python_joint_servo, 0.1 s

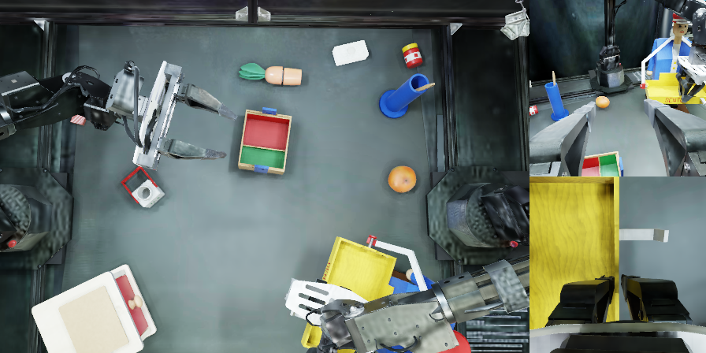R joints 22 4 15 -1 67 -46, -135 -123 124, 1 6 -100, 35 93 6, 6. L joints 39 -5 39 69 -61 -52, 117 41 273, -27 -96 -1, -96 27 2, 49. Camera -7 3 835, 11 -4 -99, -1 -100 4
right.servo_j([0.391, 0.070, 0.264, -0.026, 1.172, -0.800])
right.gripper.move(0.006)
left.servo_j([0.688, -0.095, 0.678, 1.200, -1.070, -0.903])
left.gripper.move(0.049)

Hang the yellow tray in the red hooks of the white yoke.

right.servo_j([0.390, 0.071, 0.265, -0.025, 1.170, -0.801])
right.gripper.move(0.019)
left.gripper.move(0.050)
